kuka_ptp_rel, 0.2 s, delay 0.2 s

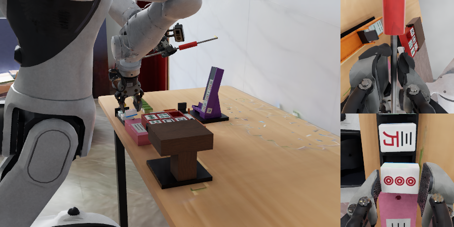R joints 2 -104 -36 -92 -1 18 43, 205 158 60, 4 27 -96, 100 3 5, 44. L joints -25 -20 57 -97 -51 -45 -28, 385 215 256, 24 -92 -33, -31 -39 87, 7. Camera -75 -1043 442, 33 89 -31, 94 -34 0

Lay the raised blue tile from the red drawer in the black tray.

R: PTP_REL {A1 -0.81, A2 -0.24, A3 -0.38, A4 0.90, A5 -0.88, A6 -0.51, A7 -0.11}
R: GRIP(0.0)
L: GRIP(0.0)
